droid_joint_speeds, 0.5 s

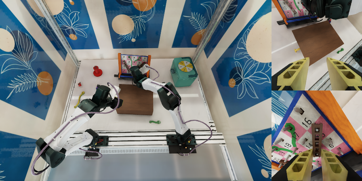R joints 38 131 94 10 41 64, 547 -28 138, 93 -12 -35, -33 -66 -67, 17. L joints -35 56 52 -42 8 -9, 221 118 216, 48 -50 -72, -54 -82 22, 41. Camera -146 7 973, 50 0 -87, -2 -100 -1

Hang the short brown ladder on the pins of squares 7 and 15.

[-0.02, 0.06, 0.08, -0.01, -0.02, -0.01, 1.00, 0.00, 0.00, 0.00, 0.00, 0.00, 0.00, 0.56]
